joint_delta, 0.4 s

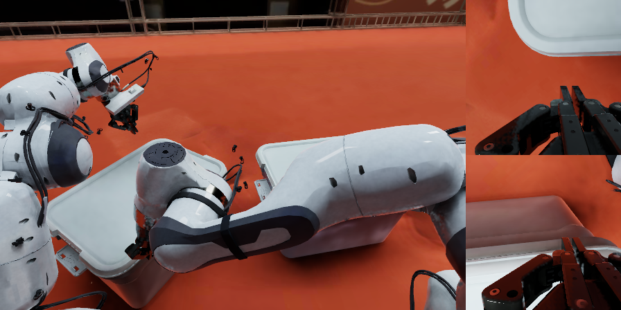R joints 71 8 1 -111 0 136 17, 213 245 297, 8 28 -96, -80 59 10, 7. L joints 6 24 2 -78 -17 110 -42, 722 419 345, 16 -24 -96, -78 57 -27, 8. Camera -175 43 885, 80 -1 -59, -1 -100 0

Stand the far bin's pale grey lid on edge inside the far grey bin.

R504560500573488498546501 L555314514238403629641511
